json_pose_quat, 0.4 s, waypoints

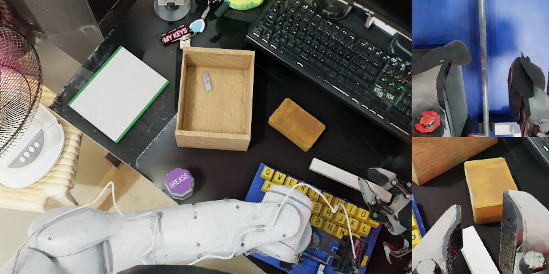R 411 -261 139, 64 77 -4, 77 -64 0, 22. L 260 -169 56, -9 -31 -95, -97 25 0, 21. Camera 186 4 1079, 25 4 -97, 17 -98 0
{"right": {"position": [0.411, -0.261, 0.139], "rotation": [0.295, -0.653, -0.306, -0.627], "gripper": 0.022}, "left": {"position": [0.260, -0.169, 0.056], "rotation": [0.131, 0.603, -0.781, 0.099], "gripper": 0.021}}

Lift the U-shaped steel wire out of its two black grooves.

{"left": {"position": [0.263, -0.163, 0.043], "rotation": [0.131, 0.602, -0.781, 0.098], "gripper": 0.020}}
